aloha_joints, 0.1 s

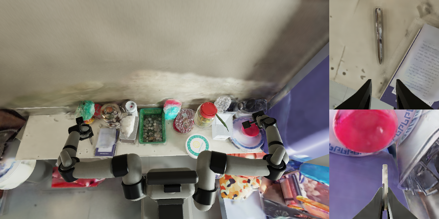R joints -34 95 -41 -88 -28 -17 -40, 389 -606 240, 31 -31 -90, 93 29 22, 4. L joints -36 83 -48 -86 100 43 16, 360 528 156, 24 17 -96, 36 -93 -7, 26. Camera -90 35 1350, 46 -3 -89, -4 -100 1
[-0.628, 1.455, -0.845, -1.504, 1.748, 0.747, 0.273, 0.29, -0.589, 1.664, -0.724, -1.540, -0.485, -0.291, -0.697, 0.05]

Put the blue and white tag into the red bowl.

[-0.620, 1.440, -0.845, -1.487, 1.796, 0.742, 0.315, 0.28, -0.577, 1.645, -0.710, -1.509, -0.484, -0.293, -0.683, 0.01]
